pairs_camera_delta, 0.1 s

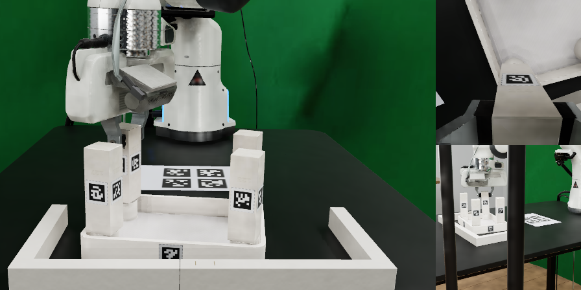R -118 -12 670, -3 97 25, -37 22 -90, 32. Camera 276, 3 -97 -24

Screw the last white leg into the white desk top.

position x=-3 y=-1 z=+4 rotation rx=-0.3 ry=-3.3 rz=-0.6 grip=+36
